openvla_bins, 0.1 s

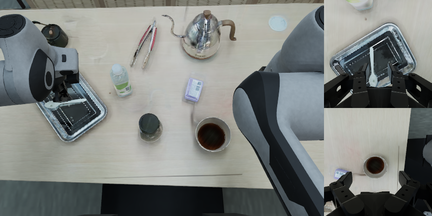R 235 5 633, 1 35 94, 0 94 -35, 85. L -300 -54 816, 1 33 94, 14 93 -33, 36. Camera 894, 0 -34 -94

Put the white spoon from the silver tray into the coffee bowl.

128 128 128 128 128 128 255 128 129 133 128 128 128 106
